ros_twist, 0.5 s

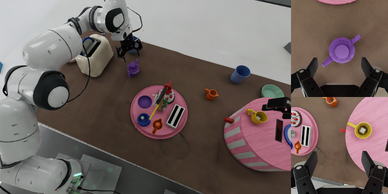R 483 -342 349, 22 24 -94, 6 -97 -23, 78. L 689 296 116, -17 -23 -96, -75 67 -3, 88. Camera 151 -4 859, 40 16 -90, 36 -93 -1

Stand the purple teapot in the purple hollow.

right_twist: {linear: {x: 0.000, y: 0.000, z: 0.000}, angular: {x: 0.00, y: 0.00, z: 0.00}}
right_gripper: {position: 0.078}
left_twist: {linear: {x: -0.005, y: -0.007, z: -0.031}, angular: {x: 0.00, y: 0.00, z: 0.00}}
left_gripper: {position: 0.088}
